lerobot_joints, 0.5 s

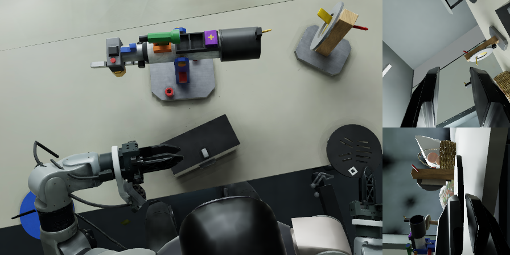R joints 37 -7 -49 14 93 48 49, 89 -339 30, 96 -27 -1, -2 -3 -100, 5. L joints -21 43 14 -16 83 -88 29, 187 46 172, -2 -99 -11, 59 8 -81, 28. Camera 77 42 933, 20 -4 -98, -21 -98 0
{"right_j1.pos": 37.0, "right_j2.pos": -6.6, "right_j3.pos": -49.4, "right_j4.pos": 14.2, "right_j5.pos": 93.4, "right_j6.pos": 48.3, "right_j7.pos": 49.2, "right_grip.pos": 6, "left_j1.pos": -20.9, "left_j2.pos": 43.4, "left_j3.pos": 14.4, "left_j4.pos": -16.1, "left_j5.pos": 83.1, "left_j6.pos": -87.8, "left_j7.pos": 29.3, "left_grip.pos": 34}

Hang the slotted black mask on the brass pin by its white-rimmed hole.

{"right_j1.pos": 37.2, "right_j2.pos": -16.4, "right_j3.pos": -39.0, "right_j4.pos": -7.4, "right_j5.pos": 79.7, "right_j6.pos": 52.6, "right_j7.pos": 62.5, "right_grip.pos": 0, "left_j1.pos": -19.4, "left_j2.pos": 48.7, "left_j3.pos": 9.4, "left_j4.pos": -16.9, "left_j5.pos": 81.2, "left_j6.pos": -80.8, "left_j7.pos": 31.5, "left_grip.pos": 32}
